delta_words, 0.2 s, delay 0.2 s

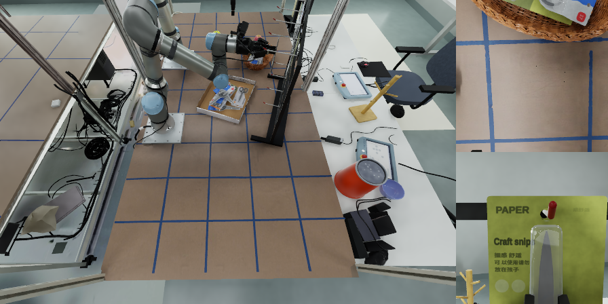R 207 516 832, 96 -1 -27, -27 0 -96, 17. L 27 643 1484, 0 100 0, 1 0 -100, 87. Camera 997, -1 87 48, 100 1 0

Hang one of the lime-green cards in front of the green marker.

R right 8 down 1 near 3 tipaway 0 close 17 L right 0
